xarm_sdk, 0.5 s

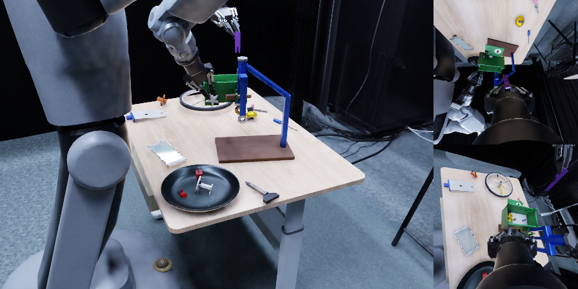R 366 101 187, 49 26 -83, 87 -27 42, 14. L 502 225 338, 4 -90 -44, 100 3 5, 19. Camera -24 -905 628, 33 81 -49, 93 -38 -1
right.set_servo_cartesian([365.7, 100.6, 187.1, 153.3, -20.9, 82.9])
right.set_gripper_position(116)
left.set_servo_cartesian([502.4, 225.2, 337.8, 173.7, 63.5, 85.8])
left.set_gripper_position(163)

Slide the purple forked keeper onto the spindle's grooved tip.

right.set_servo_cartesian([365.7, 100.6, 187.1, 153.2, -20.9, 82.9])
right.set_gripper_position(0)
left.set_servo_cartesian([444.7, 212.6, 296.8, 166.5, 53.6, 70.1])
left.set_gripper_position(42)
